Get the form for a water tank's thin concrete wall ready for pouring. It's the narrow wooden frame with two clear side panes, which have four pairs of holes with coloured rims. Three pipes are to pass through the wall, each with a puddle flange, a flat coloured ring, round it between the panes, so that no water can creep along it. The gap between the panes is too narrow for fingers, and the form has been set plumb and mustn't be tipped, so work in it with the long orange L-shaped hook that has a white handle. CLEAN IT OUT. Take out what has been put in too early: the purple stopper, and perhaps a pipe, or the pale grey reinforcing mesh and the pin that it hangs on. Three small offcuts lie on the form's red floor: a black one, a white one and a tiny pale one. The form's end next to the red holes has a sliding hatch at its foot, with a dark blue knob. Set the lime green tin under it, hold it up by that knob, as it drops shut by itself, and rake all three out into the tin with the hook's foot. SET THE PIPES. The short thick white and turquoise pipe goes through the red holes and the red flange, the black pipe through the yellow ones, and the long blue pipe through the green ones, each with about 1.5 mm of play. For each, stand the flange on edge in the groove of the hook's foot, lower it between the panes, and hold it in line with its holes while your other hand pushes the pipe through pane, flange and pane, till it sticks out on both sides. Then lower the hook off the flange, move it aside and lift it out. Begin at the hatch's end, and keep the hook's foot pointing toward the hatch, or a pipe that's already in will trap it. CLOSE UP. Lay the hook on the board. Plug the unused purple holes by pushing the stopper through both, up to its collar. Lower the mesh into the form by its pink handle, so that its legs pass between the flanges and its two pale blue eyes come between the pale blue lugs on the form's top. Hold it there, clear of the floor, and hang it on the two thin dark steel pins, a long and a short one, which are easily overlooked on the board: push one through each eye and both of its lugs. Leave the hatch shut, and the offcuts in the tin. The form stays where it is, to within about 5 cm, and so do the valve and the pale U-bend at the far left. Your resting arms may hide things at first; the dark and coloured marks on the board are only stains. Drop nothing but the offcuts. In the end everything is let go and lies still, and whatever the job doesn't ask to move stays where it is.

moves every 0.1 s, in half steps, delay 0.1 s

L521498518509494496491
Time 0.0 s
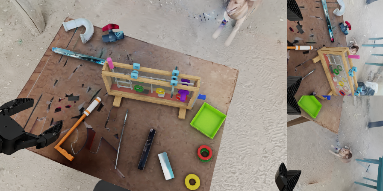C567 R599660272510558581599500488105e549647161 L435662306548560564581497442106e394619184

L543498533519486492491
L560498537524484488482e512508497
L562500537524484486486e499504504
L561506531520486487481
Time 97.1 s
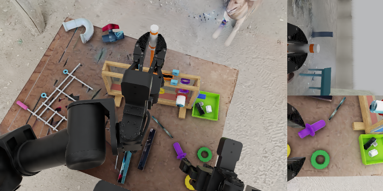C567 R539702274492591542595519476060e601623188 L505620339520502598598500480018e415648263

R493504479494496491500 L496490501
R494504483494496493505
R499504480494496491505
R495504479494496491500
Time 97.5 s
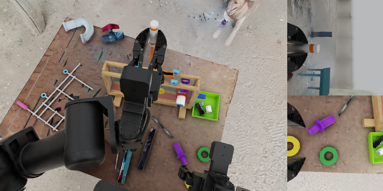C567 R539704270499593536597510477062e600625190 L505618340520502598598499480018e417649262

R496504482494498493500 Le511508485
R495504487495498495500 Le512510483
R497502488497498495500
R497502488497498495500
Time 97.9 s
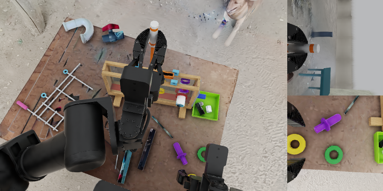C567 R539705266503594533597504478065e599626191 L505618340520503598598500480018e418650260

R497504488497498497500
R495502489497496497500
R498502492
R495500497
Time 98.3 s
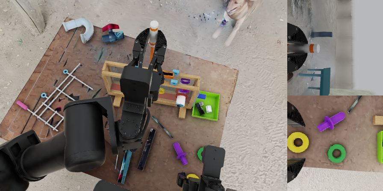C567 R540705265506595531598501479065e598627191 L505618340520502598598500480018e418650260

hold
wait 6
R502510500
R504520499
R504526499
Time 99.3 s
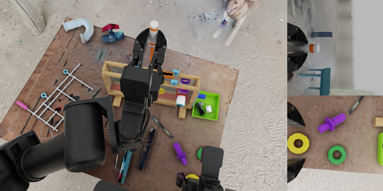C567 R539706265506595531598501480065e598627191 L505618340520502598598500480018e418650259

R501528496
R501526496
R501526496
R501518498
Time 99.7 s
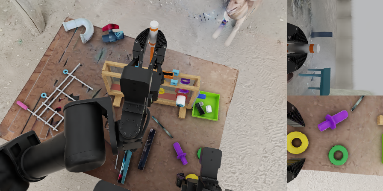C567 R540710265506595531598501480065e597628191 L505618340520502598598500480018e418650259

R501510496
R501504498500502500460
R501504498500502500460
R501502498498502500460
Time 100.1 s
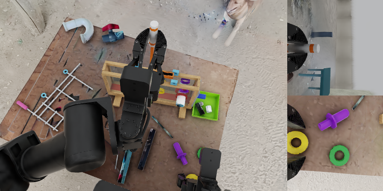C567 R540712265506595531598501480053e597628191 L505618340520502598598500480018e418650259

R501502498498500500460
R502502500500500500460
R502502500500500500460
hold
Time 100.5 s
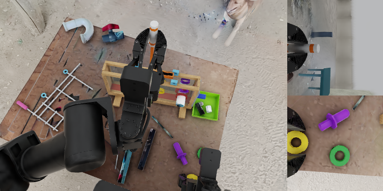C567 R539712265506595531598501480049e597628191 L505618340520502598598500480018e418650259

hold
R497468507506502499490
R493432516514502497490
R482424537526498496490
R478436548534498494490
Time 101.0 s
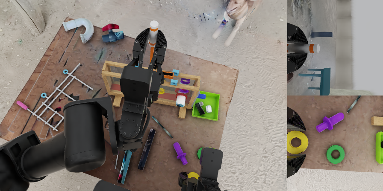C567 R539704267508593537598500479049e597628190 L505618340520502598598500480018e418650259

R472448548536500494490
R466452547538498495490
R465454545538498495490
R467454545536498496490
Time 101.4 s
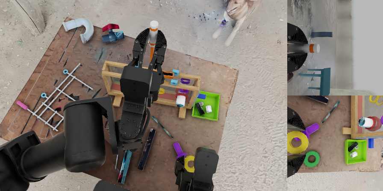C567 R536694278514579560598499479049e595630189 L505618340520502598598500480018e418650259

R463452545536498496490
R468452547536498496490
R467456545536498496490
R472458546536500496490
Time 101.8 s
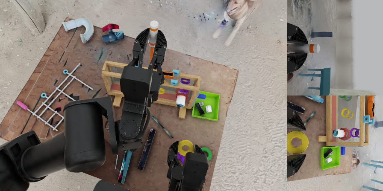C567 R531683288516559579598500480049e590635189 L505618340520502598598500480018e418650259

R470458546536500496490
R472458548537500493490
R472458548537498493490
R472458548536498494490
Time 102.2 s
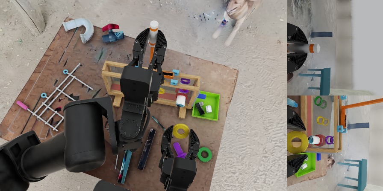C567 R526674299519534592598501480049e584640190 L505618340520502598598500480018e418650259

R474456549536500494490e459528518
R473452551537500493490e456528523
R477456551537500493490
R477456551537500493490
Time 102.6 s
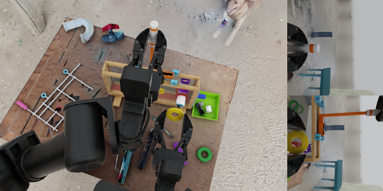C567 R521665308519508598598501481049e577645194 L505618340520502598598500480018e418650259

R477454552537500493490
R475454553537500493490
R480460556533500492490
R485464559527500494490
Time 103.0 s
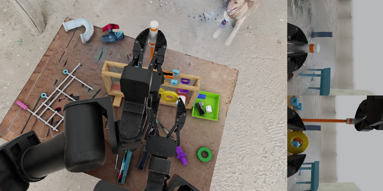C567 R517656318519481596598501481049e568649203 L505618340520502598598500480018e418650259

R494472561519500495490
R499480556512500497490
R502484545508502498490
R502486536
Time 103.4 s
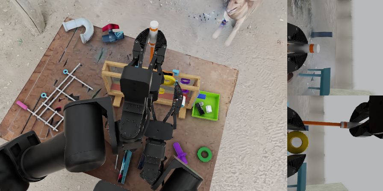C567 R516653328518470594598501481049e562649212 L505618340520502598598500480018e418650259

R501490531
R502492526
R503492520
R502490516
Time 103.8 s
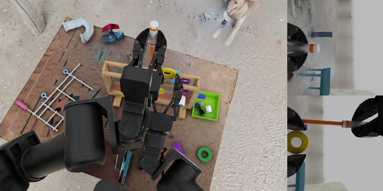C567 R516652334519469593598500481049e559649216 L505618340520502598598500480018e418650259

R502490516e505492519
R500490516e503492522
R497490515
R496492511
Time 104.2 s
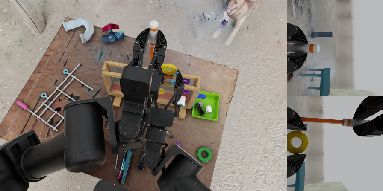C567 R517652336519469593598501480049e559648219 L505618340520502598598500480018e418650259

R496494507
R497492505
R497492503
R499492502
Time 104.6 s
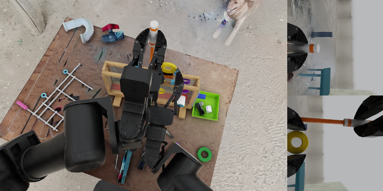C567 R517652337519469593598500480049e559648219 L505618340520502598598500480018e418650259

R499492502
R498492500
R498494500
R498496500
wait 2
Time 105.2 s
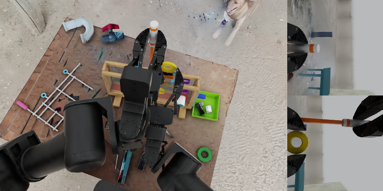C567 R516651338519469593598501481049e559648220 L505618340520502598598500480018e418650259

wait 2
R500504498
R497508497500498502490
R497512495
R497514495
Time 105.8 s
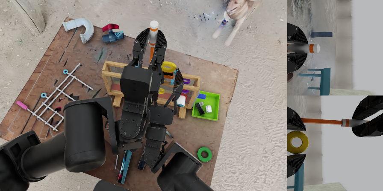C567 R516651337518468593598502481049e558648220 L505618340520502598598500480018e418650259

R497516495
R497518497
R499518496
R497518497
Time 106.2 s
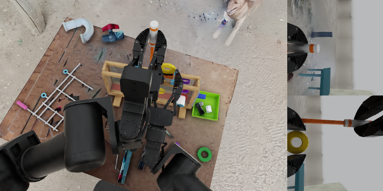C567 R516653337518468593598502481049e558648220 L505618340520502598598500480018e418650259

R498518499e496496511
R498518499e498496511
R498510500
R500506498
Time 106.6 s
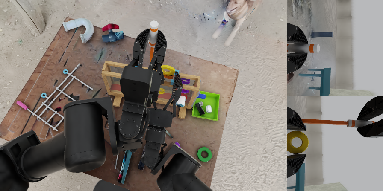C567 R516655337518468593598502481049e557648221 L505618340520503598598500480018e418650259

hold
hold
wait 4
R500502500500500502514
R500502500500500502513
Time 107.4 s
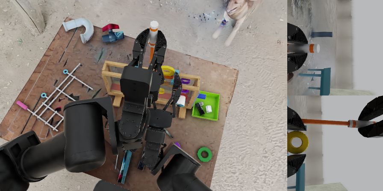C567 R516656337518469593598502481049e557648221 L505618340520503598598500480018e418650259

R500502500498500500511
R500502500498500500505
hold
hold
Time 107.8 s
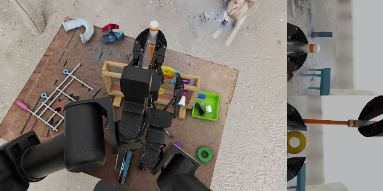C567 R516656337518469593598502481060e557648221 L505618340520502598598500480018e418650259

hold
R494510475
R488518449
R484530438491500504500
R484532442483500506500
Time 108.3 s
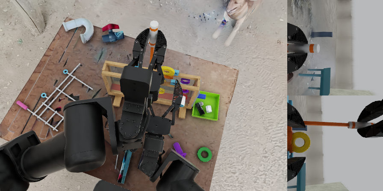C567 R515658331519470594598503481060e558649217 L505618340520502598598500480018e418650259

R486534448474500510500
R485538452468500512500
R483536453466498512496
R483536453464498514500
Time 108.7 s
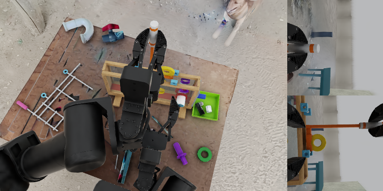C567 R512666321520490597598505480060e563650209 L505618340520502598598500480018e418650259

R485534454464500514494
R483534455466500512500
R483534455466500512500
R486534456466500512500
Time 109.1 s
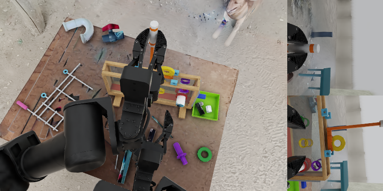C567 R509675312520518596597508478055e566650203 L505618340520502598598500480018e418650259

R486532456466500514500
R488532458466500514500
R488532458466500512494e493506471
R488532458466500512494e487506470
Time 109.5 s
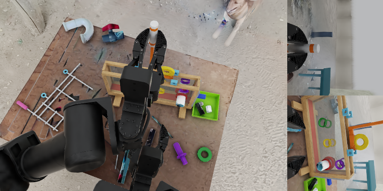C567 R506684303517543589596511476054e567650200 L505618340520502598598500480018e418650259

R488534456464502514493
R487532460466500512500
R487530462466500512500
R487530460466500512500e480508486
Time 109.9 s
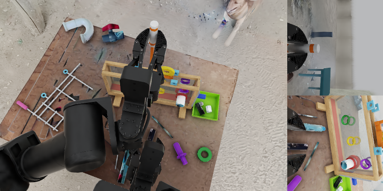C567 R503692293512567574595513473047e565651196 L505618340520502598598500480018e418650259

R488526464470500511500e476508485
R491524469474502510500
R495518479479502509500
R498510490491502504500
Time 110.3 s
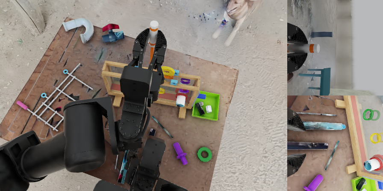C567 R500698286506581558594515470047e562652194 L505618340520502598598500480018e418650259

R498510490492500502494
R495512487488500503494
R497510488488500503495e484504493
R498506492492500502500e484504491
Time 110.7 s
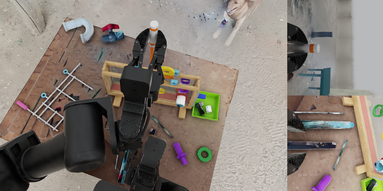C567 R499701283504586551594514469043e561652195 L505618340520502598598500480018e418650259

R498508490493502504500
R498508492493502504500
R500508492492500502500
R498506492492500502500
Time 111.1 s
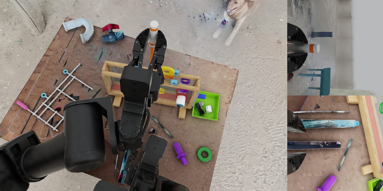C567 R498703281502588547593515468041e559653194 L505618340520502598598500480018e418650259

R500504498
hold
hold
R501498504
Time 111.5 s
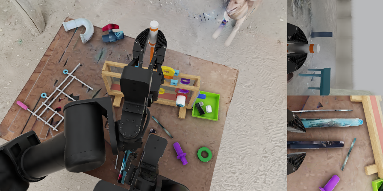C567 R498703280501590544593515467041e559653194 L505618340520502598598500480018e418650259

R501498504
R502498501
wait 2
R502508501500500500489
R504518501500500500489
R506526499500502498492
R503528497
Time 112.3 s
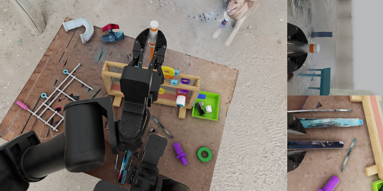C567 R499705281501590545593515467033e559653194 L505618340520502598598500480018e418650259

R499528494
R499526494 Le508504490
R499516494 Le508504490
R499508494
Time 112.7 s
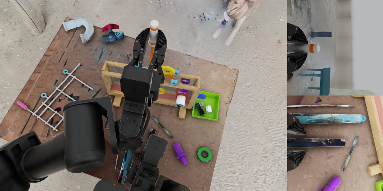C567 R499709281502590545593515467032e559653193 L505618340520502598598500480018e418650259

R499504496500500500468 L498520500
R499504496500500500468 L494540501
R499504496500500500476 L494556501
R499504496500500500481 L494556499
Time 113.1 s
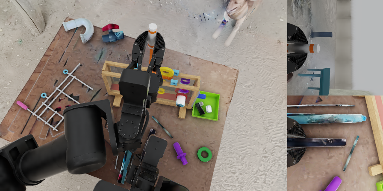C567 R499710281502589545593515467019e559653193 L504622340519502598598499481018e416650257

R499504496500498500481 L494554499
R501504496498498500481 L494554499
R501474498499498504490 L496554499
R504444501502498508490e509498496 L500552498
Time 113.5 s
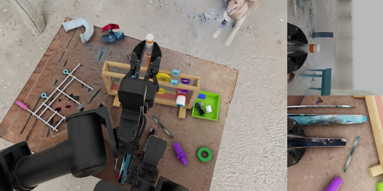C567 R498709280501590544593515467019e559653193 L503632340519502598598499481018e411650254

R507446511505500505490 L501536498
R508462517506500515490 L501536498
R506470519506496527490 L500540500
R519470528511498530490 L501548498
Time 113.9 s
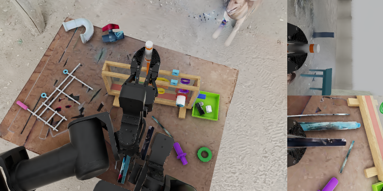C567 R498701281491588546592525469019e562652192 L502639340519502598598499481018e410650251

R521476528511498530490 L501542498
R520478526510498533490 L501526498
R521478528510498533490 L501510498
R521478528512498532490
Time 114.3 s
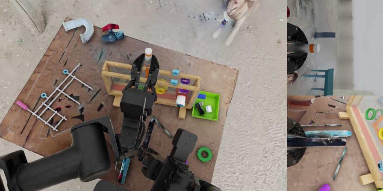C567 R500696286469580551583549474019e572647188 L502646340519503598598499481018e409650250

R522482526510496533490
R524484525507496531490
R525484527509498531490
R521480530512498532490
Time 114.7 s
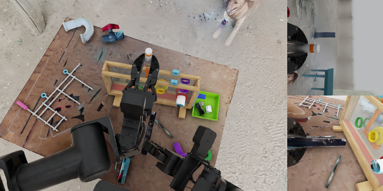C567 R502692291448566555569570481019e580643185 L502646340519502598598500481018e409650250

R520484526509496531490
R521486528507496529490
R522484532508498525490
R518490525506500515490
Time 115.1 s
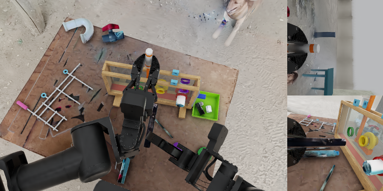C567 R504688296433548557551585488019e583641186 L502646340520502598598500480018e409650249

R511496520501500506490
R505494521
R503492524503500503490
R502494518
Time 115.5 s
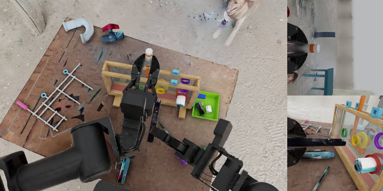C567 R506687300431544557547587489019e583641188 L502646340520502598598500480018e409650249

R501496514
R501494514
R501494514
R501496512500500502490
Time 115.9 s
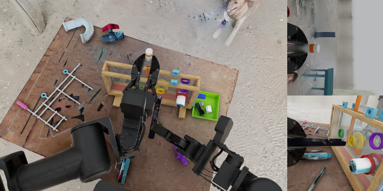C567 R507687302431544557546588489019e583641190 L502646340520502598598500480018e409650249

R498496511
R497496507
R497494503
R496494501
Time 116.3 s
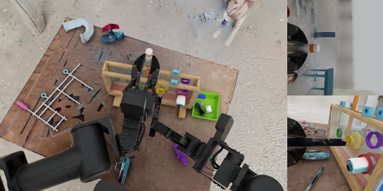C567 R508687304431543557546588489019e583641192 L502646340520502598598500480018e409650249

R496494501
R497494503
R499496502
hold
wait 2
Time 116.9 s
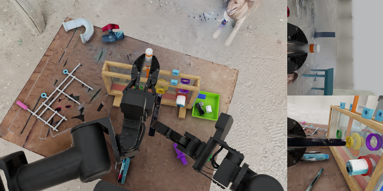C567 R507686304430543557546588489019e583641192 L502646340520502598598500480018e409650249

R504498499502498501490 L500500500500498498490
R508496500
R513502501 L500500500
R512502506
R509502510
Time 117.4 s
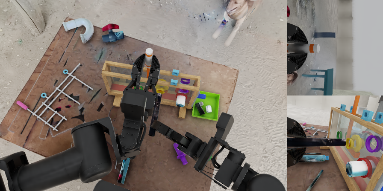C567 R507686304429542557545589491019e583641192 L503646340519502598598499481018e410650249

R509502512
R505500513
R504500509
R502500510
